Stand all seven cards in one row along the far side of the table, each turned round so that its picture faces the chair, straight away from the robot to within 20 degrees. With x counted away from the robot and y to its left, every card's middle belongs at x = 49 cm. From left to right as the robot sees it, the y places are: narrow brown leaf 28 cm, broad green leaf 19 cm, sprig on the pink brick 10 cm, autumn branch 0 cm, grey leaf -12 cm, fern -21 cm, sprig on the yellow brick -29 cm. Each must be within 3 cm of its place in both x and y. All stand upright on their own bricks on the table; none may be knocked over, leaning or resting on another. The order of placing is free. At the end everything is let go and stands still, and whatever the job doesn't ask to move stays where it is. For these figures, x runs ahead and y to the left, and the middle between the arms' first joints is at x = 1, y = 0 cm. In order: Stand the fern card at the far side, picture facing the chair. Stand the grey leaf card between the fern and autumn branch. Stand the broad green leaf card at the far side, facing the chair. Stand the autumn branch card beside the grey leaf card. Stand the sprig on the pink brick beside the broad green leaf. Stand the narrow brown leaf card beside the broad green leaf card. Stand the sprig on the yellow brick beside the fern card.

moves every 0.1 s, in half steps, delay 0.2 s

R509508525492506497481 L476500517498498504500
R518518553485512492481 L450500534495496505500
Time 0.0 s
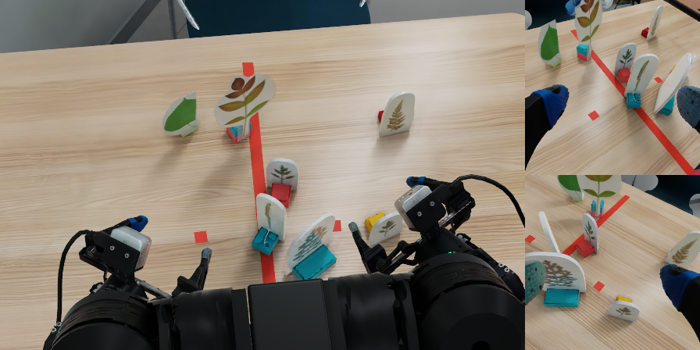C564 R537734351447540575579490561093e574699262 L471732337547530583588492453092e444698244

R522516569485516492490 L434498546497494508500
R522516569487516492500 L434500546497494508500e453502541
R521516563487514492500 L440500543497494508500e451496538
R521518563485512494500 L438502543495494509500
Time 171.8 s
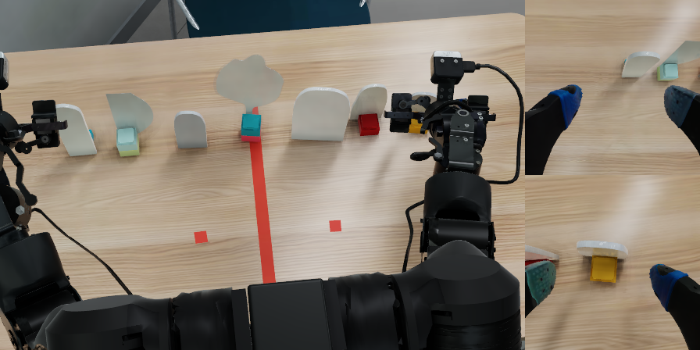C564 R566765408501573569600500498076e555708323 L413733381494574567600501508071e439710301

R532394468502490500517
R544396473500490500517
R543398475500490500509
R542400473498490498500
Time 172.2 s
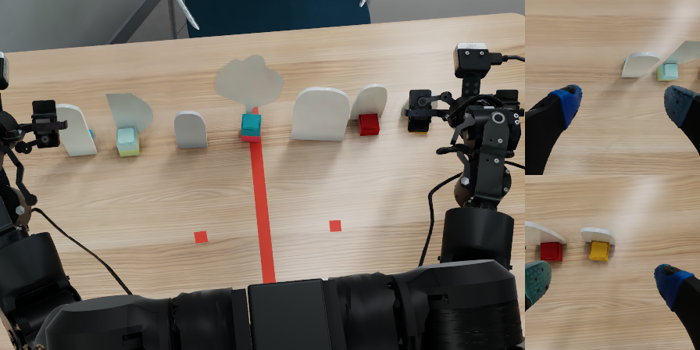C564 R570747400498574567600501503088e560713312 L413733381494574567600501508071e439710301

R526440483
R508478497
R494500499
R494502499
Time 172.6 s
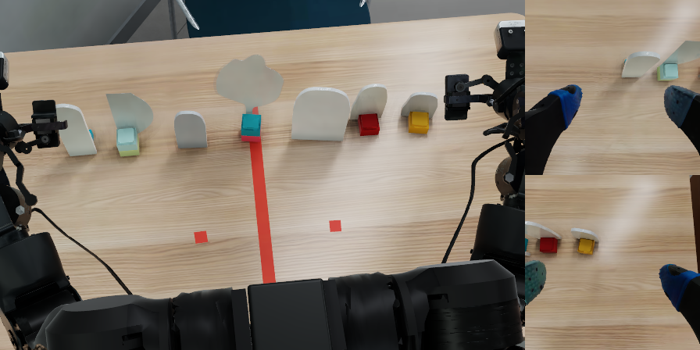C564 R578732395496574567600499507092e566711311 L413733381494574567600501508071e439710301

R494502499
R494502499
R496502500
hold
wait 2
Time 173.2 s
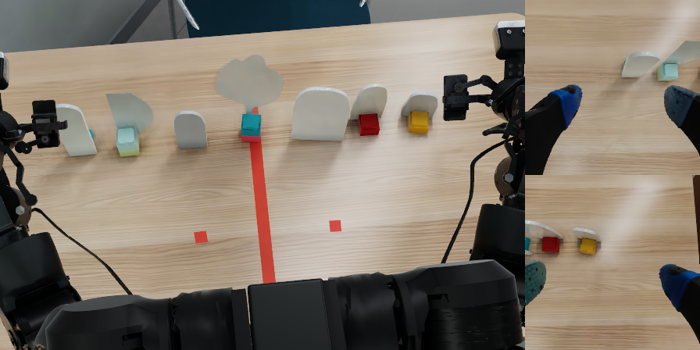C564 R577732395495574567600499507092e566711311 L413733381494574567600501508071e439710301

hold
hold
hold
hold
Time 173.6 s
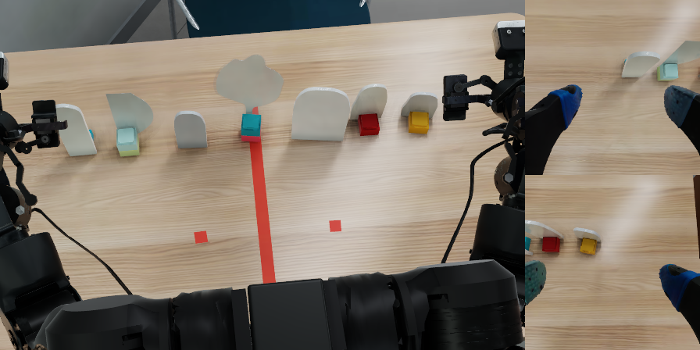C564 R577732395495574567600500508092e566711311 L413733381494574567600501508071e439710301

hold
hold
hold
hold
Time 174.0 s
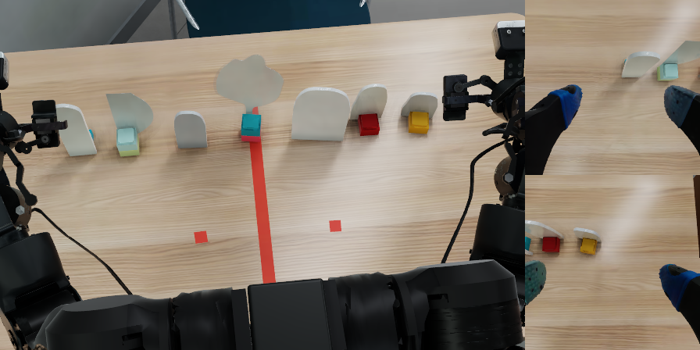C564 R577732395495574567600500508092e566711311 L413733381494574567600501508071e439710301

hold
hold
hold
hold
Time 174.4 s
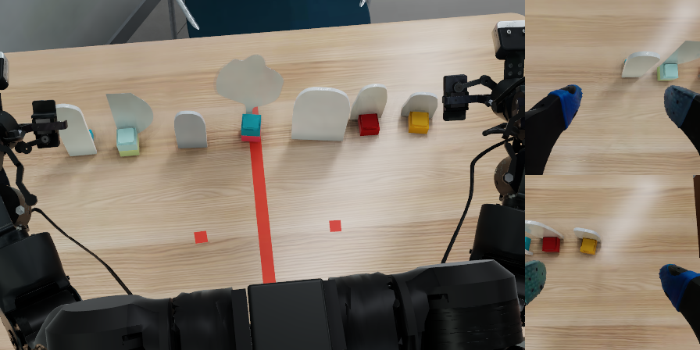C564 R577732395495574567600500508092e566711311 L413733381494574567600501508071e439710301

done
